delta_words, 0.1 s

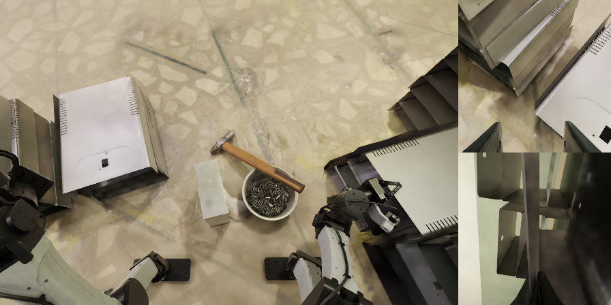R 468 627 161, 96 -8 28, 11 99 -12, 3. L -454 455 119, -68 63 39, 50 1 87, 45. Camera 881, -1 92 40, 100 1 0

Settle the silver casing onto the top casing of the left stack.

R left 8 up 40 near 7 tipaway 3 tipright 4 close 3 L right 0 close 1
